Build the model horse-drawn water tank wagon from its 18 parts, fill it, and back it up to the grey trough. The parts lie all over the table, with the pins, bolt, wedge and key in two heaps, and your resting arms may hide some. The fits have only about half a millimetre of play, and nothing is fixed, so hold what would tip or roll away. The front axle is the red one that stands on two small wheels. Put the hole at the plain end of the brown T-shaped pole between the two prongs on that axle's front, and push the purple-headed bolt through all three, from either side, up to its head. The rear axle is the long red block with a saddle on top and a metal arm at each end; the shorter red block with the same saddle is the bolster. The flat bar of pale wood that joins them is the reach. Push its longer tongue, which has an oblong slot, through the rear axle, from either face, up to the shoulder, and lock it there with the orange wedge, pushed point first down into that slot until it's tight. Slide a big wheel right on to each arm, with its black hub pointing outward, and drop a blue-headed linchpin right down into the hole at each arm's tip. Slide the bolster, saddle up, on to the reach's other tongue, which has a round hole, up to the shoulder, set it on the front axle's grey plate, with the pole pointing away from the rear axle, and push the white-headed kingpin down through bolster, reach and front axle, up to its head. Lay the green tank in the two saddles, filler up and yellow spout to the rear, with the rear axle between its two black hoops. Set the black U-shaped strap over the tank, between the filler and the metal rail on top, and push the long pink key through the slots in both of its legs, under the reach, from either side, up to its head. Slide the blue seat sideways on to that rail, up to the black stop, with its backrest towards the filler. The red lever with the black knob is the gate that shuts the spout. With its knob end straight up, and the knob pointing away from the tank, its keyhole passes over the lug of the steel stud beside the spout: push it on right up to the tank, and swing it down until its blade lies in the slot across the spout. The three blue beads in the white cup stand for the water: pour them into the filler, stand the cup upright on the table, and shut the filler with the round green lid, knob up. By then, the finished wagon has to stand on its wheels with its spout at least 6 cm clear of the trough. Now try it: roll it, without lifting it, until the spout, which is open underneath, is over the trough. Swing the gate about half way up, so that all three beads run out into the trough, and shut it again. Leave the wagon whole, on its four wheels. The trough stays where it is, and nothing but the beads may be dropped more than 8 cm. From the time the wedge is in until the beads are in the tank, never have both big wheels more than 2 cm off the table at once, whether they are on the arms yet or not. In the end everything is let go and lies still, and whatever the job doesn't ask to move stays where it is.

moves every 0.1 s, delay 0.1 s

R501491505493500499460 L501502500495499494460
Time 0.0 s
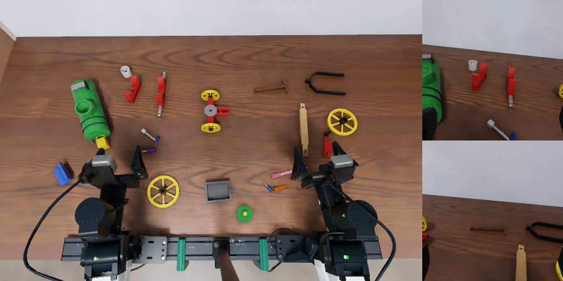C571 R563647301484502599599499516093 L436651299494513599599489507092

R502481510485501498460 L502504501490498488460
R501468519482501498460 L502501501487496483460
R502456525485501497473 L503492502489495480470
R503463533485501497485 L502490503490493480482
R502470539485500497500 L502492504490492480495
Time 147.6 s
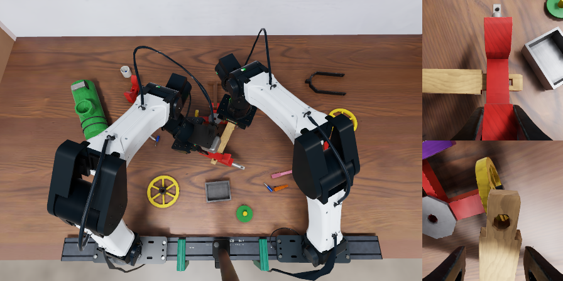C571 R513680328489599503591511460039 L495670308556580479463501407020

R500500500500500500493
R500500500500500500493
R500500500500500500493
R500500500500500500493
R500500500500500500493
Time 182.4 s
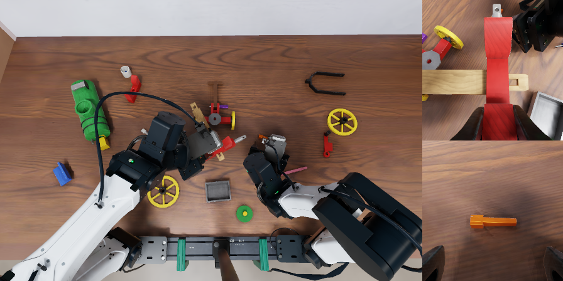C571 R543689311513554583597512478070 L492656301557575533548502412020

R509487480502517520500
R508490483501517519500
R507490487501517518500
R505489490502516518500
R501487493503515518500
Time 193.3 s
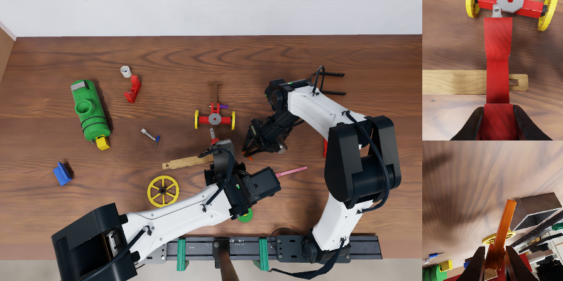C571 R521678304444575465521473406013 L501669293484577562597502523020

R479454500500507533490
R481454502502508533490
R483454503502509533490
R484456506503509530490
R484458507504509528490
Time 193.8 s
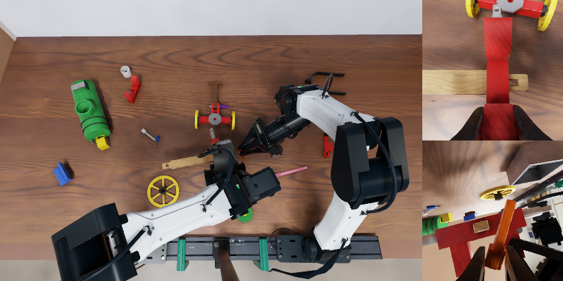C571 R517668303419550470521476405013 L501669293484577562597502523020

R482465506505507523490
R481469503504505518490
R481473501502504513490
R481476498500503510490
R484477497498502508490
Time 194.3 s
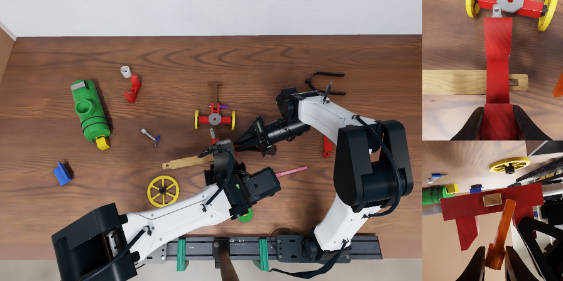C571 R513665305411539477518485403013 L501669293484577562597502523020

R485478496497501507490
R486479497498501507490
R486479496499501507490
R486479496499501506490
R486479496498501506490
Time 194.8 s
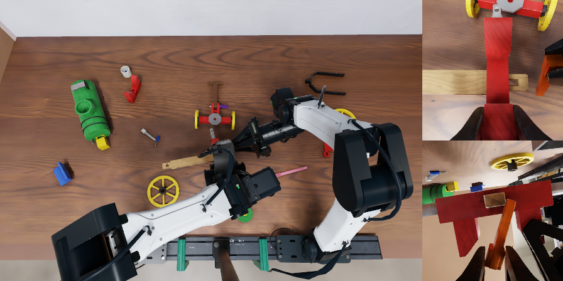C571 R509666304410538478518484403013 L501669293484577562597502523020

R488479496498501506490
R490479496498500506490
R492478496498500506490
R493478496500500507490
R493478497500500507490
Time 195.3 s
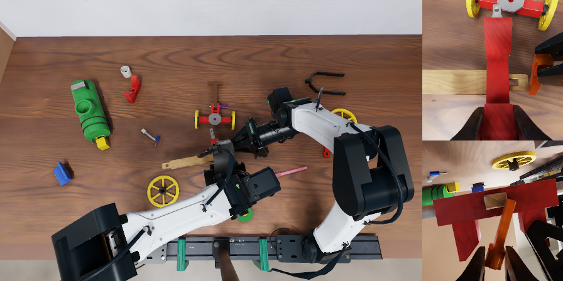C571 R508666304410538478516482403013 L500669293483577562597503523020

R493478497500499507490
R494481498500499506490
R496488500501500505490
R498491501501500503490
R499495501
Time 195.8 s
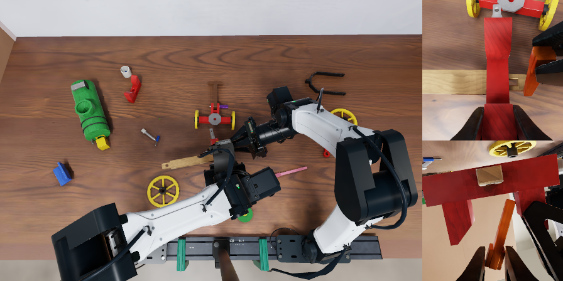C571 R506661303408533478518483403013 L500669293483577562597503523020

hold
hold
hold
hold
hold
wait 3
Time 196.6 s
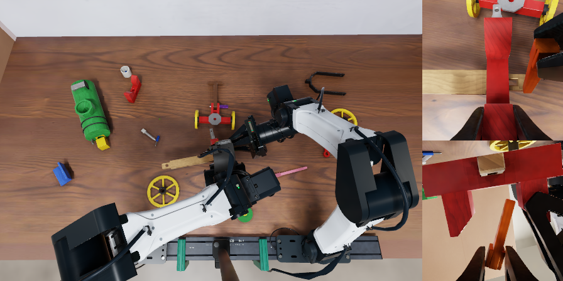C571 R506660304408532478518484403013 L500669293483577562597503523020

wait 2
R500499500507501502490
R500496499513502504490
R501496494513503504490
R502497490508503503490
R502502490502502502490
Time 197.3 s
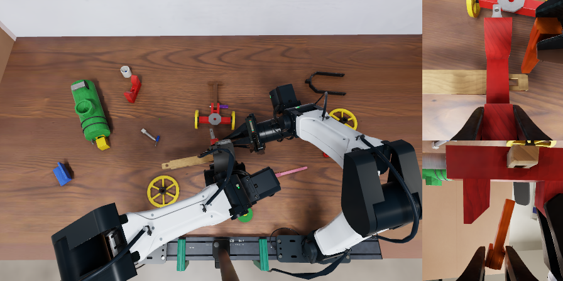C571 R506658305406530486516506402012 L500669293483577562597503523020

R502506490
R502508491497501500490
R501507492
R501507493497500500490
R501506493497500500490
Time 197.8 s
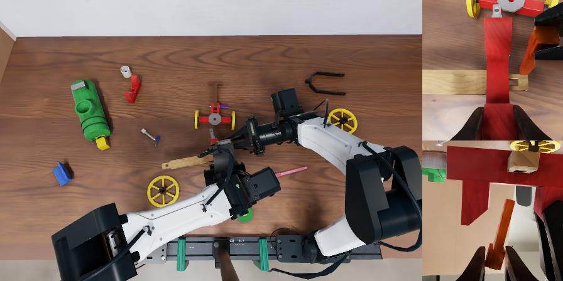C571 R506659304405530487515507401012 L500669293483577562597503523020

R502505493
R502505493497500500490
R502505493497500500490
R502505493
R502505493
R501504495
R501502497
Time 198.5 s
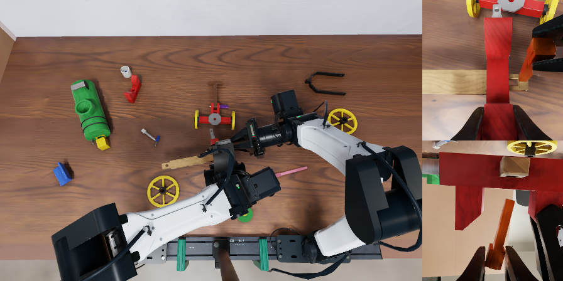C571 R506661303406530487515505401012 L500669293483577562597503523020

hold
hold
hold
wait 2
R501503501
R501507502501500501490
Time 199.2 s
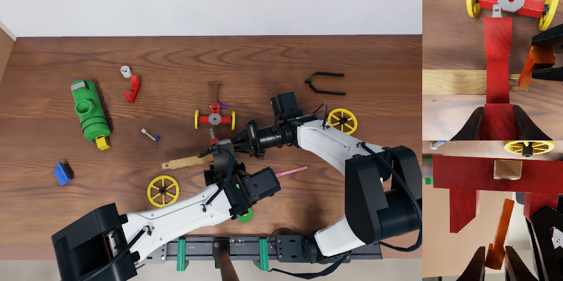C571 R506661303405530487515505401012 L500669293483577562597503523020

R501508502
R501509501
R501509501
R500509501
R500508501
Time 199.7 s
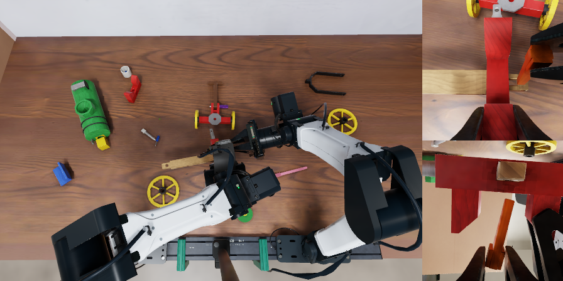C571 R506661303405529487516507401012 L500669293483577562597503523020

R501508500
R501508500
R501508500
R501506500
R500504500
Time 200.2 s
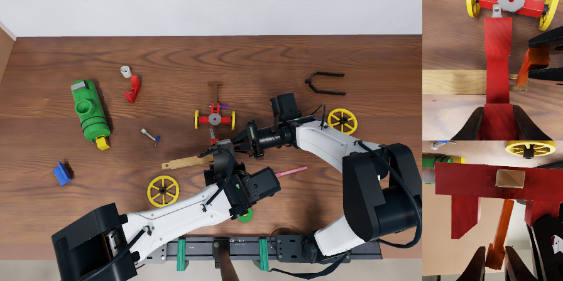C571 R506663303405529486516505401012 L500669293483577562597503523020

hold
R498501499
R497501499
R496501499
R496501499
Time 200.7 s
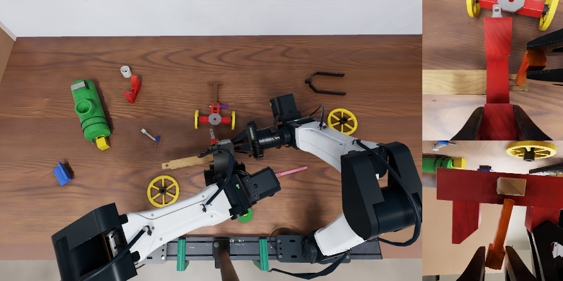C571 R506663303405528487515507401012 L500669293483577562597503523020

R495500498
R496500498
R497500499
R498499499
R498499499
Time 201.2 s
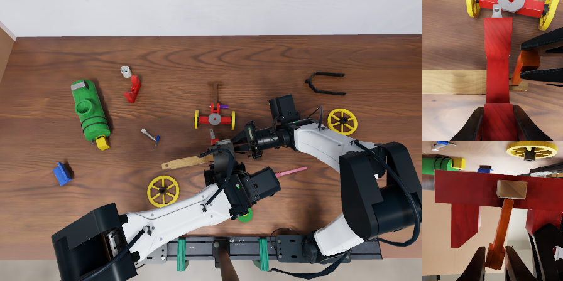C571 R505664303405528487515506401012 L500669293483577562597503523020

R498499499
hold
R499500500
hold
R500501501
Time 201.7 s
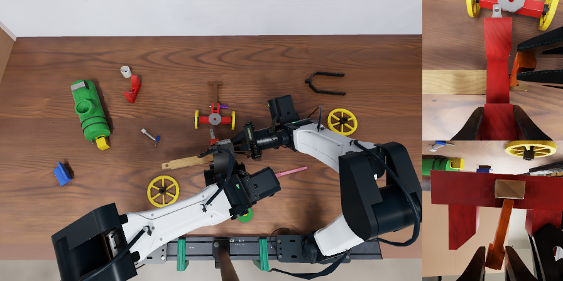C571 R504664303405528486516505401012 L500669293483577562597503523020

R500502501
R500502501
R500503501
R500503502
R500504502
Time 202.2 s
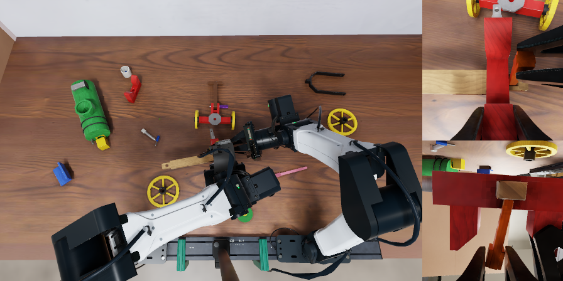C571 R504664303405528487515506401012 L500669293483577562597503523020

R500504502
R500504503
R500505503
R499506503
R499505503
R500505502
R500505502
R500505502
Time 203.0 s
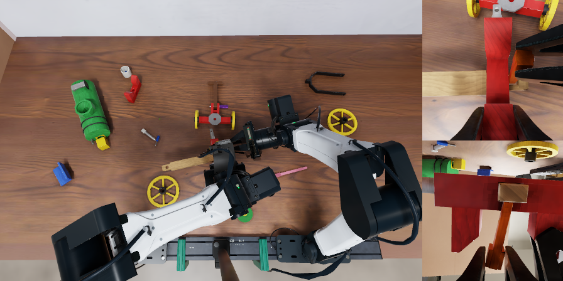C571 R504664303405528487515506401012 L500669293483577562597503523020

R500504502
R500504502
R500503502
R500503502
R501502502
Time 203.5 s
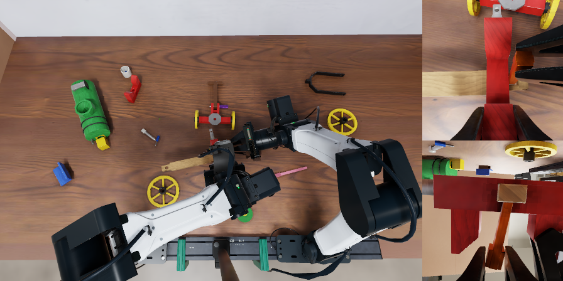C571 R504665303405527486516504401012 L500670293483577561597504523020

R501502502
R501502502 L501499501
R501502502
R501501502
R500501502
R500501502
L501498501
L501498501
L501498501
L501498501
R501497501 L501498501
R502494501 L501498501
R504492501500498500490 L501498501
R505488500500497501490
R505485501502496504490
R506484500502496506490
R505486501502497506490
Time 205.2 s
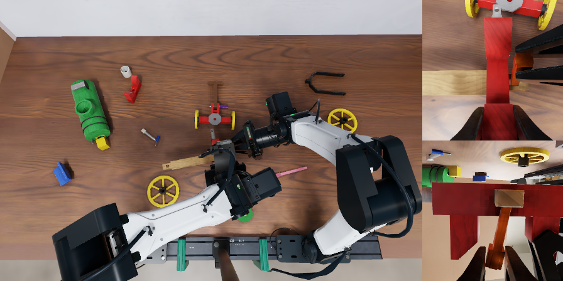C571 R505665303407533482519501402012 L501669293484577562597502522020

R503487501502499507490 L498501499
R502487501502500507490 L497502499
R502487500499501506490 L498501500
R502487500499501506490 L498501499
R502487500498501506490 L498502499
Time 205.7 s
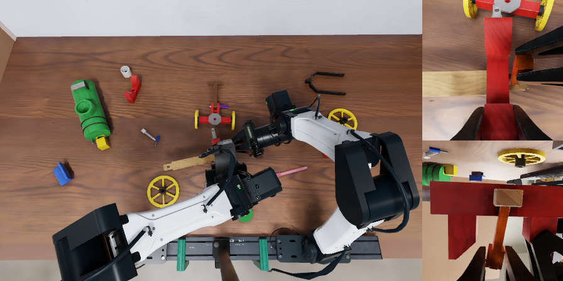C571 R506665303407532481522504402012 L501669293484576563597502522020

R502488500498501506490 L498502499
R501489500499501505490 L498502499
R500491499499500504490 L498502498
R500493498 L498503498
R498495497 L499502499
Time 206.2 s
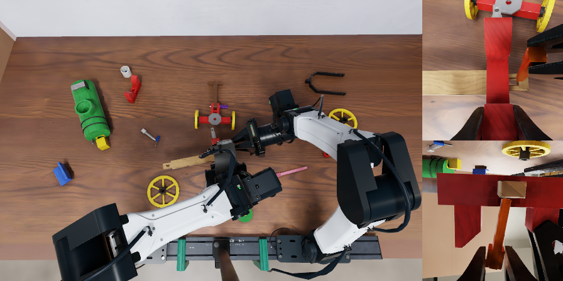C571 R507663304406529482519504402012 L501669294484576563597503522020

R497495497 L500502499
R497496498
R497497499
R499497500
R499498500
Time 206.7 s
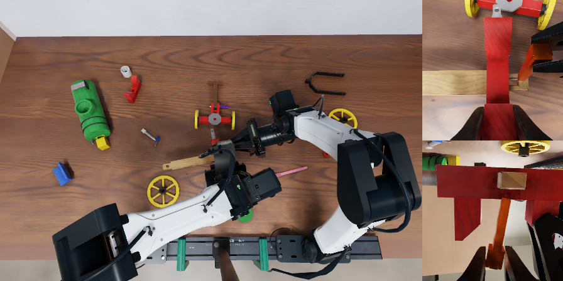C571 R507662303405527482520503402012 L501669293484577562597503522020

R499498500
R498498501
R499499500
hold
hold
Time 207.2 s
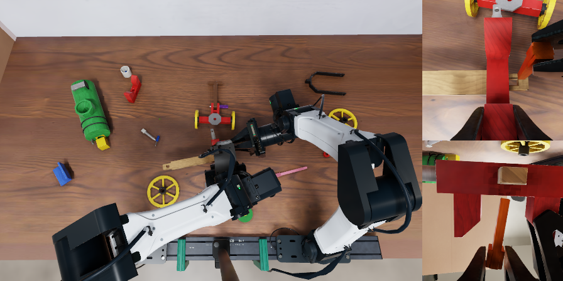C571 R507662303405527482520504402012 L501669293484577562597503522020

hold
R500502499500501499490
R500505497499501498490
R501506496497501497490
R502509494495502497490
R502510494495502497490
R502510493495501497490
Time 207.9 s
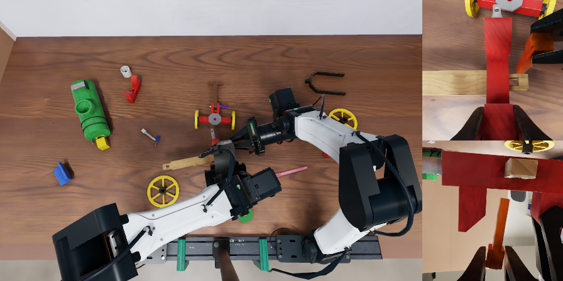C571 R506660304405527483519507402012 L501669293484577562597503522020

R502510493495501497490
R502510494496501497490
R502509495496501497490
R502506498
R501503499
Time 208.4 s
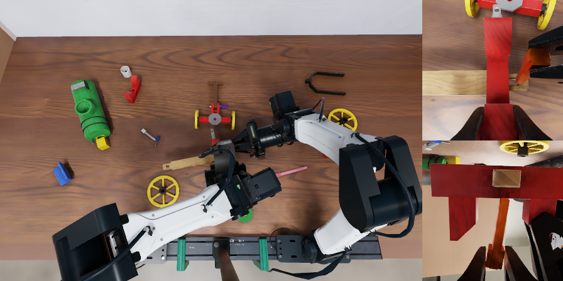C571 R507662303406528483519502402012 L501669293484577562597503522020

R501502499
R500501500
R498501500
R497501500
R496501498
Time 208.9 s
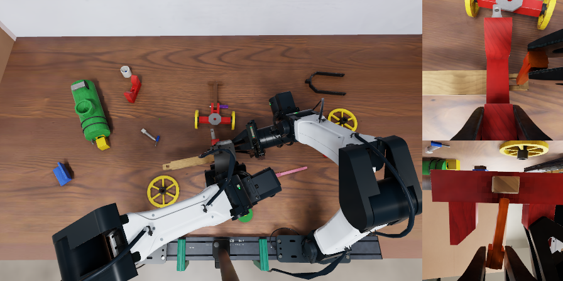C571 R506663303406529483518502402012 L501669293484577562597503522020

R496500498
R497499499
R498499499
hold
hold
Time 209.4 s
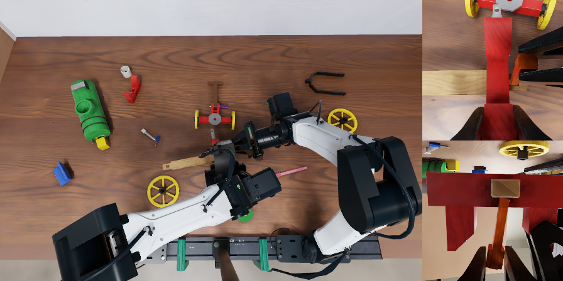C571 R505664302406529483518501402012 L501669293484577562597503522020

hold
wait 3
R500500500
R500502500
R500503500
R500503501
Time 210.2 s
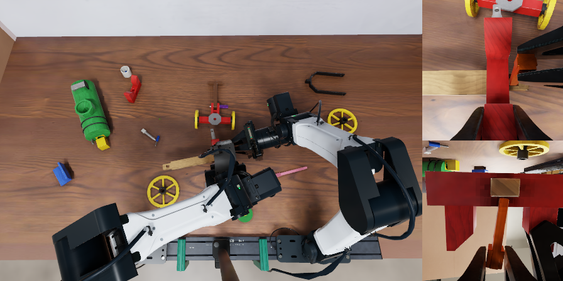C571 R505664302406529483518502402011 L501669293484577562597503522020

R500503501
R500503502
R500504502
R499504503
R499504503
R499505503
R499506502
R500507502
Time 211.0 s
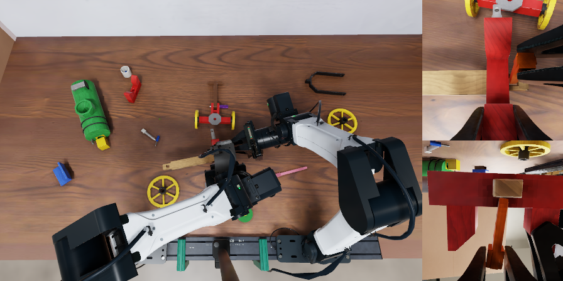C571 R505663303406529483518503402011 L501669293484577562597503522020

R500507502
R500507501
R500507501
R500507501
R500507501
R500507501
R500505501
R500503502
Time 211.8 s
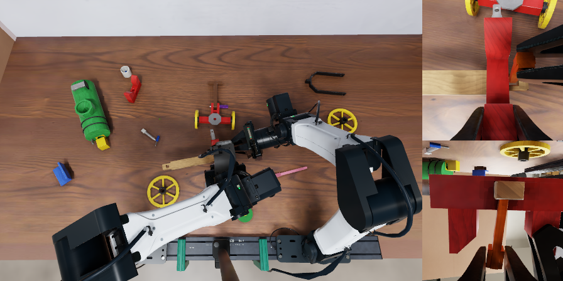C571 R505665302406528483519502402011 L501670293484577561597503522020

R500502502
R500502502 L500498501
R500502502 L500498501
R500502502 L500498501
R500502502 L500498501
R500501502 L500498501
R500501502 L500498501
R500502502 L500498501
R501502502 L500498501
R500501501
hold
